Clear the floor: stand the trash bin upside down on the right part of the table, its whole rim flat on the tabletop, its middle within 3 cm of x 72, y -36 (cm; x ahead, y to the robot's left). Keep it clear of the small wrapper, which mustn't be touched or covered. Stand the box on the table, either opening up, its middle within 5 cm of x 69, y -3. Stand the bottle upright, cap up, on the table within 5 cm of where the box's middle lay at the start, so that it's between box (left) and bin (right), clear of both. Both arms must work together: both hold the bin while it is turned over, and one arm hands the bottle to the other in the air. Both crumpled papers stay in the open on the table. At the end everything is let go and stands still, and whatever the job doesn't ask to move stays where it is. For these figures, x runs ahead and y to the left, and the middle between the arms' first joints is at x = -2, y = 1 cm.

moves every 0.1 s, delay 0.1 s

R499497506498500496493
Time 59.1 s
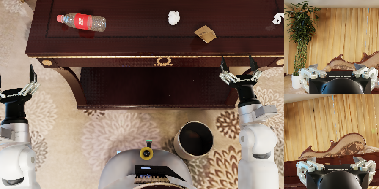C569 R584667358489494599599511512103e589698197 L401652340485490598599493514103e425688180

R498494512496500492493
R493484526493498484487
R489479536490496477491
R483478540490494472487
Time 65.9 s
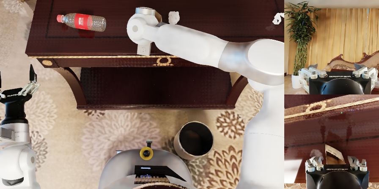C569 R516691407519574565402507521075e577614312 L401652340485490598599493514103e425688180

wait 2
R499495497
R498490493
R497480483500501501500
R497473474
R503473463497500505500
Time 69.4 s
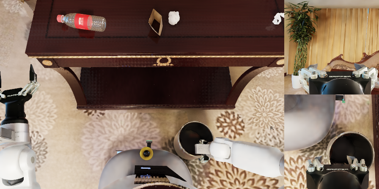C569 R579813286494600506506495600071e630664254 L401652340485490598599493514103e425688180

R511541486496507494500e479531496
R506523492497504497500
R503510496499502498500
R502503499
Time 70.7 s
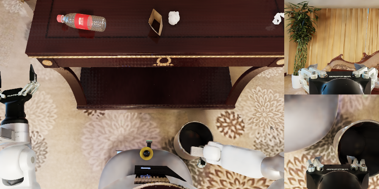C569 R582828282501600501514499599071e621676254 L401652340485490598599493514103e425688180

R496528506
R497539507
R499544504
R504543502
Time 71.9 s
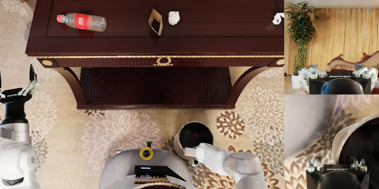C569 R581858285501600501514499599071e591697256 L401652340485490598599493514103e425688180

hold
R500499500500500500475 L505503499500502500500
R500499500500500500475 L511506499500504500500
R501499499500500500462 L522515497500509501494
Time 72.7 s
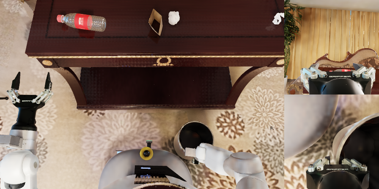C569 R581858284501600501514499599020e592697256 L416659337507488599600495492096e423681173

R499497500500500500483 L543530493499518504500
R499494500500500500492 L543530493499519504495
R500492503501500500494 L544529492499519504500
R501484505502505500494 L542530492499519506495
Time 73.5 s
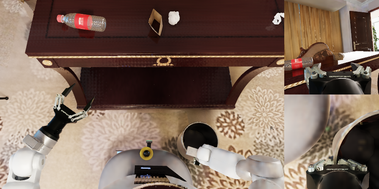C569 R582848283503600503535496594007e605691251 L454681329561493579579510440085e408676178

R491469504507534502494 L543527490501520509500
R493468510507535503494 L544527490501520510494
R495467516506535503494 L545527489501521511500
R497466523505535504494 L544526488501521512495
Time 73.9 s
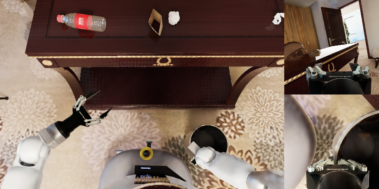C569 R580837284505599509576490565007e613688239 L472692323582502558556521420079e399677190

R498466527504535504494 L543525488501520512500
R499464531504535504494 L544525488501520513495
R500463534504535505494e505497491 L544525488501520513500
R497461535504535507494e506495497 L543524487501520514494
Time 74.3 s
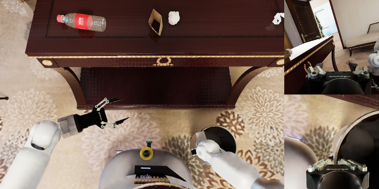C569 R579824292504599510598494517007e615688230 L491702317593517532526531408074e393680207

R498460537503534507494 L543525487502519515500
R499457542504534508494 L543524487502519516494
R497456541504534509494 L544524486502518516500
R495454541503534510494e501499500 L543523486502518516494
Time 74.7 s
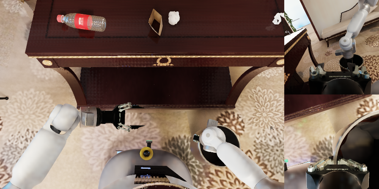C569 R578809305499599512594505466007e615688228 L508713310592538507492536407067e395686226

R495452542503535510494e499501503 L544524485502518517500
R495447544504534508494 L543525486503517518495
R493444545504534507494 L542525484503517519500
R487442541504535508494 L541527484502516520494
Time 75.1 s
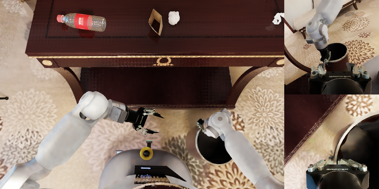C569 R577791320494598517564517425007e613690227 L524725303578561487460533415062e404691247

R485439540504535507494 L540528485503515520500e532495566
R485440539505531505494 L534527486503513518500e529488562
R485442536505528504494 L526528490503511518500
R487457525504519503494 L517520492501508513500
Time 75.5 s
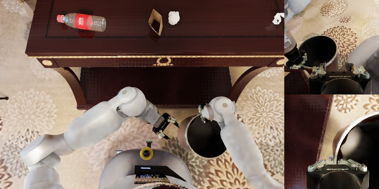C569 R573770333497597523519523405006e606695231 L539736297555581478436523426057e418690270

R490469518503511502494e504496517 L512512495501505507500e513487529
R496484510502505500494e509493511 L503507500501501504500e500487518
R500491506 L499503501
R500495504 L498502501
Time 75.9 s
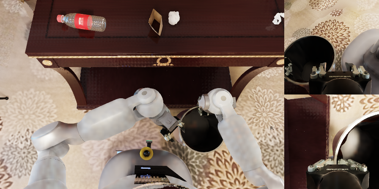C569 R570762338499597525504525403006e605695236 L543740295545586477430518431057e425687280

R499495504 L499501501
R500495504
R500496503
R500497502
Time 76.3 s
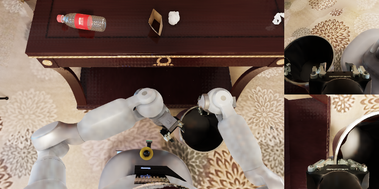C569 R570761339499597526504526404006e605695236 L543740295545586477430518431057e425687280

R500498501
hold
hold
hold
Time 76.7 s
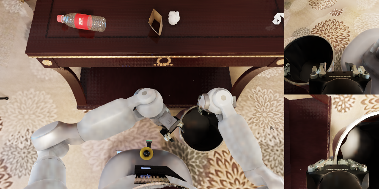C569 R570760339499596526504526404006e605695236 L543740295545586477430518431057e425687280

hold
L504507498499499499500
L509513496499498499500
L519526489499496498500e506506495
L527535484499494497500e510511490
L524538483499496498488
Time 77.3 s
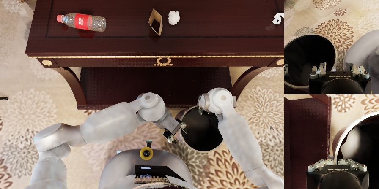C569 R570760339499596526504526404006e605695236 L548747294548585479434520427057e427689278

L522534486499498499488
L518527491499499500489
L515523492499500500495
L509515496
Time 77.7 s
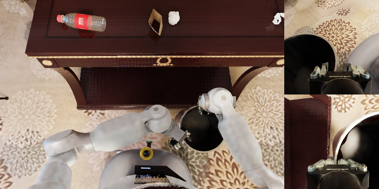C569 R570760339499596526504526404006e605695236 L556760289550584480437520425044e432694274

L505509496
L503503498500500500460
L503500497500500500460
L502500498500500499469
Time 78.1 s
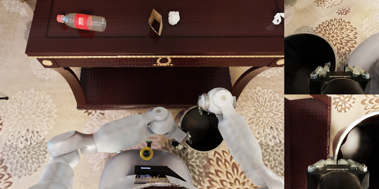C569 R570760339499596526504526404006e605695236 L557763288550585480437520425022e434695274

L502499498499500499489
L501499498499500499492
L501499498499500500492
L501499498500500500492
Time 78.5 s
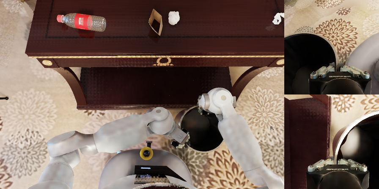C569 R570760339499597526504526404007e605695236 L557763288550584480437520425010e434695273

hold
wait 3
R504497499507502501494 L501507500506502500492
R508494497513505501494 L501515500512504500492
R512491492515507500494 L501516498514507500492
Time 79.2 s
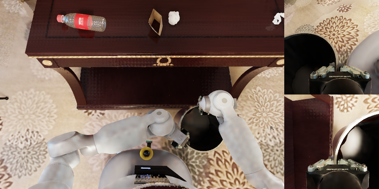C569 R571759339499595532503533405007e606695231 L557766289549586485436524427010e434695273

R513489491515507500494e510493455 L501514499515508500491
R516483489516508500494e505492450 L502510501516509499491
R518480487517510499494 L503508501517510499491
R520474485519511499494 L504504504518511499491
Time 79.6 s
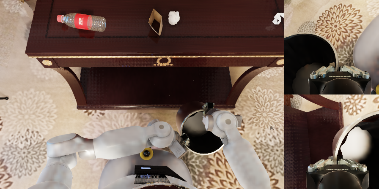C569 R577754335504585553493553415007e607692212 L558771290550587499429540442010e432695272

R522470484520511498494 L507501506519512498491
R524463481521511496494e467492432 L512494508520511496491
R524458479521511496494e455491430 L515490509521511495491
R526451477522511495494 L520482511522510495492
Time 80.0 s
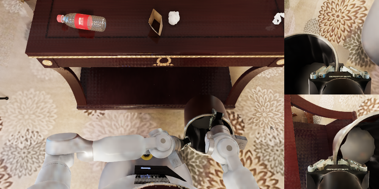C569 R585741329518566573485575436007e598688188 L561771293555582516424557468010e431693274

R527445477523510494494 L524476514523510494491
R526437477524509492494e459473446 L528467518523509492492
R524433476524509492494e458473453 L528460519523509491492
R519427476525508491494 L528451522524508491492
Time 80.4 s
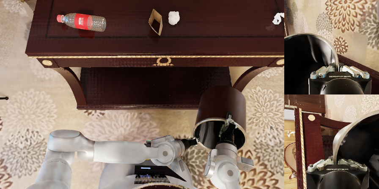C569 R595719320534536587488593466007e582680166 L571761299567567532429570499010e432692277

R515424476525507490494 L527445523525506490492
R510424478525505489494 L526440525525504489492e505498505
R506425479525503489494e495480485 L524437526525503489492e506501501
R498424486524500489494e507487493 L516431531524500489492
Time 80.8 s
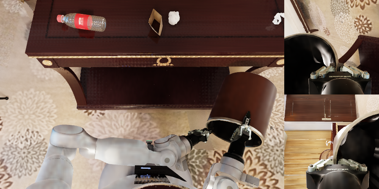C569 R600689310545498590502600501007e571670155 L583738308578542545442575531010e434690280

R491424492524497489494 L509427535523497489492
R482427500524495490494 L499425543524495490492e499500500
R478431506523494491494 L492426548523493490492e496503494
R473440517522493493494e519535532 L483432555521492491492
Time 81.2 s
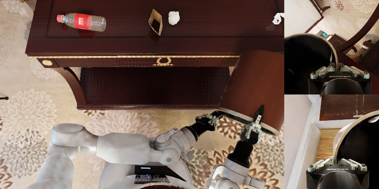C569 R596660308538463585517593533007e574671157 L586710321581513558452570553009e435689281

R472448523522493493494e521544545 L479437559521493492492
R472457534520492494494 L476445565520492494492e497499501
R475464540518491495494 L476451569518491495492e503504497
R478472546515491497494 L475461569514491496492
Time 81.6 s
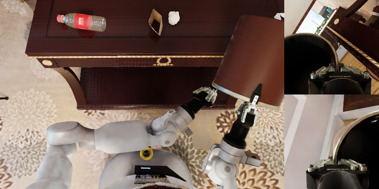C569 R585641319524437574521578559007e580687174 L579686345574487565453559566009e433688282

R480476548513492497494 L476465568513492497492
R482480549511493498494 L477470566511492498492e512498507
R484484549510493499494 L478475563509493498492e516502504
R485489549507494499494e504515565 L479482560507493498492
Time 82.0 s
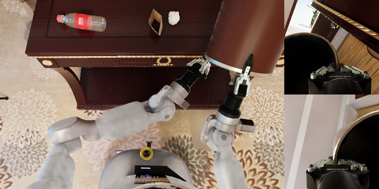C569 R579633339513425565517566573007e584701201 L572674371567473569449550569009e437687285

R486492548506495499494e503509562 L480486558506494499492
R491494528504497500494 L487490535504496500492
R495497510 L493494515e504500501
R498498499 L498497503e503503497
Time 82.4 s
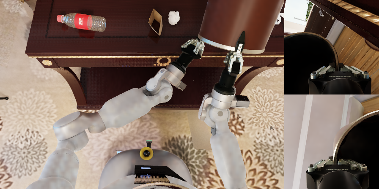C569 R575631354509421561514562577007e586704220 L567670388562468571445547569009e442686288

R499497498 L498496503
R499497498 L498495503
R499497498 L498495503
R499497498 L498496502
R499498499 L498496502
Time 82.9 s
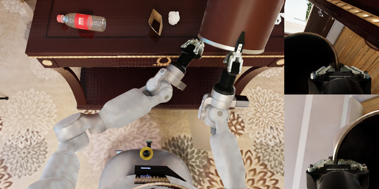C569 R575631354509421561514562577007e585705220 L567670388562468571445547569009e442687287

R499498499 L499498502
L499499502
hold
hold
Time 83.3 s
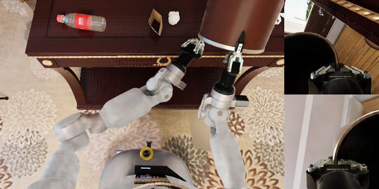C569 R575631354509421561514561578007e585705220 L567669388562467571445546569009e442687287

hold
L499500501500500500514
L499500500500500500514
L500501500500500500534
Re508497502 L503506496499501501526
Re510497502 L498507491499501501521e497508489
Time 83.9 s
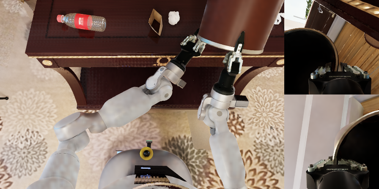C569 R575631354510421561513562578008e585704220 L566668389561466571445546569034e442687287

L492506486500501500509e492511484
R505499505502500499493 L481507475500500499509
R511500511 L473506466500500500506
R524504524503499500493 L464504459500501500509
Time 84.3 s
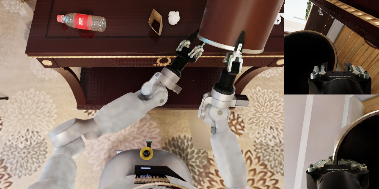C569 R576631355509420560513560579008e587704222 L560671383561467572444546569051e436690280

R533507533504499500493 L458499456500501499506e456509458
R538512538505500499493 L451492459500501499509e455506453
R539517539505499500493 L448486462500501499506
R536526538504499500493 L443478470501501499509
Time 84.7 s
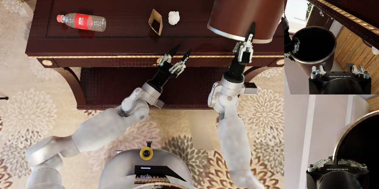C569 R588633365506416554511554583008e589703235 L540672368561468572444547569060e417692266

R535532537503500500493 L443478472501501499506
R530538530503500500493 L443479479501500500506e458482459
R524541525503500500493 L446480483e464481459
R514535516 L461485490
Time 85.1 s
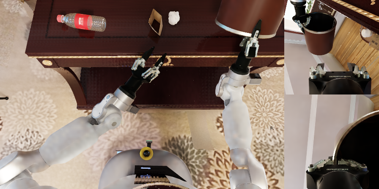C569 R599645376505412547509547588008e589700250 L516665361561467572445547569068e397684253

R509528511 L475489494
R506518504 L491495496
R504510502 L498498498e503505492
R504509499498500500514 L502500498e507509492
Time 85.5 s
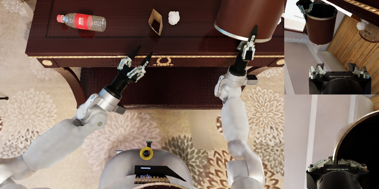C569 R601654379505411546509546588008e587699256 L506661359561467572444546569069e390679247

R503511496497500500511 L502500498
R504516494494501500515e500507482 L501499498
R505522495492501500508e500508478 L502500498
R505527493491501501516
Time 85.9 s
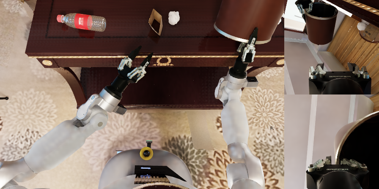C569 R601655376504412548509548587020e587700253 L507661359561467572445547569069e392681245

R503530494490501501513 Le505506494
R503533493489501501522 Le506507493
R504531494489501500516
R505531495489501500524
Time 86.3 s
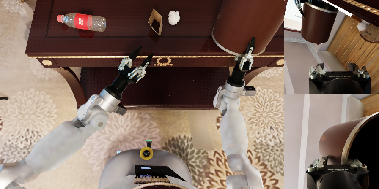C569 R600664373505417556508556582043e587703244 L507661359561467572445547569069e393683244

R505529496489501500516
R504526498490501501521
R504522500492501501514
R504519501493501500517
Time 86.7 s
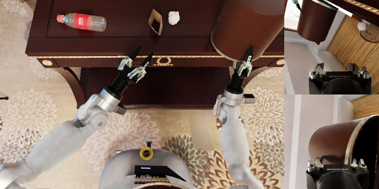C569 R600671371506424564507565576069e588704236 L507661359561467572445547569069e393683244

R505516501494501500511 Le504505495
R505513501495501500507 Le504505495
R505510502497501500500
R505508502
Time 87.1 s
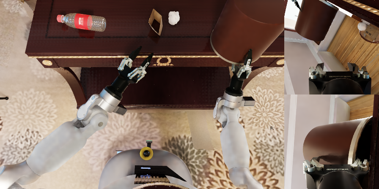C569 R600674371506426567507568573083e588704233 L507661359561467572445547569069e394684243

R505508502
R504507502
R504507502
R503507502
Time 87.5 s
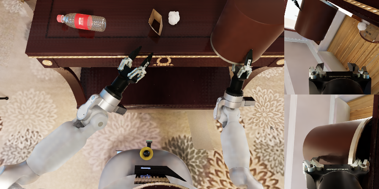C569 R601674371506426567507568573084e588704233 L507661359561467572445547569069e394684243

R502506502
R501505501
R500503500
hold
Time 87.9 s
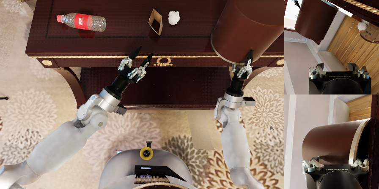C569 R601675371507427568508569572085e589703233 L507661359561467572445547569069e394684242

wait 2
R500506496
R500511492
R499521482
R497528475
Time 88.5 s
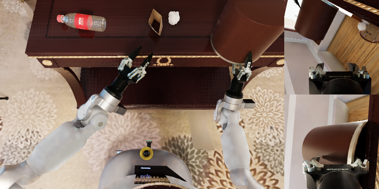C569 R602678369507427568508569572084e588704231 L507661359561467572445547569069e394684242

R497529473495503496495 L496500503497500500500
R497525474492507492495 L493500505493500500500
R499512477487514483492 L485498510486500499506
R499504481482519476494 L480496514481500499506
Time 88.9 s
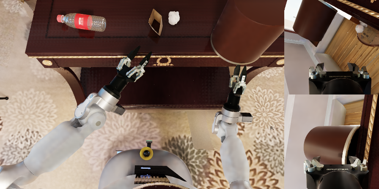C569 R600689360506434575521574564080e589703220 L505663361562473574445553565070e392682242

R499492480481519472492 L474491517478499499507
R497488482480517470495 L472490518475498499500
R496484489480514468493 L472488519474496499505
R494481495480511467495e527471470 L472486519475495499500e496489519
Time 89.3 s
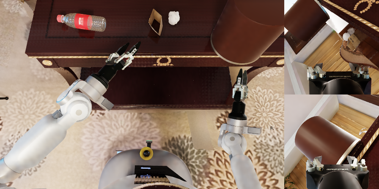C569 R601690355508460591565571526072e600694200 L495663368560502580444573540077e385674245

R494482503480508466492e522475482 L472487518475494499500e501493525
R500483507480507466494 L470487520475492498500
R498485512480503465493 L470488522476491498505
R495488514480501465500 L468490523476489499505
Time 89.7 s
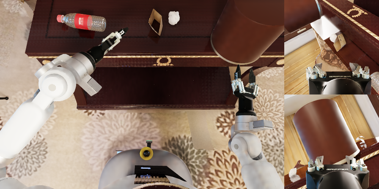C569 R601688357507490599594534496063e613681195 L484660376552534578443582503080e386669257

R496491518486499474500 L467491524476487500506
R496490522491498482500 L469491523476487500500
R499496525495499490500 L469494523476485500505
R499494528500499497500e497512525 L468495524476484500500
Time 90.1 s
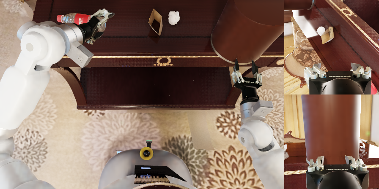C569 R601686364507510599600501493060e625673203 L471657384538561569445575464086e392661276

R500497529e492517524 L470499523476483500505e511454542
R501498529 L468501523477481501500e496428531
R501498529 L465506523478480504505
R501499529 L461510523478479506500
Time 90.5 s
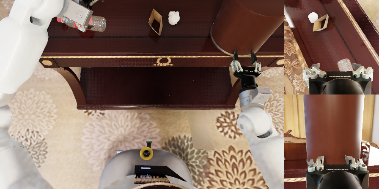C569 R601686375507509599600499493060e624678213 L462656392522582552456556430092e397641293

R501499527 L468516520479479506500
R501499524 L469518519481478507500
R500499513 L476520515484481506500
R499498502 L480515512488484506500
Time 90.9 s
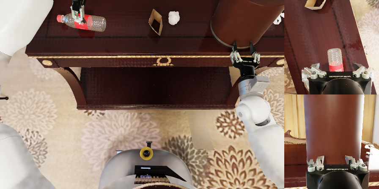C569 R602685384507509599600499493060e622681221 L453663400503595531474530408094e404614302

R498496484 L485509507493490504500
R498494469 L490503504497495502500
R497494469 L494500501499497500500e504486499
R497494475 L497499500e503484498
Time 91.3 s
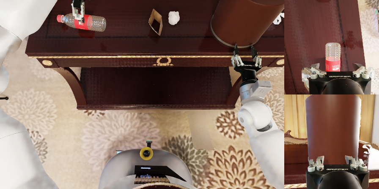C569 R602684377507509599600499493060e623679216 L449667402495598522484521404094e413605306

R498496486 L496497501
R499498495e498502494 L498499500
Re497504499
hold
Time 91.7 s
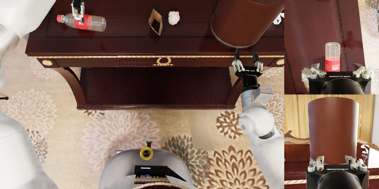C569 R601683372507509599600499493060e624677211 L449667402495598522484521403094e413602305

hold
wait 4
L500507504500499500495
L501514507500497500495
L502530511499496500495
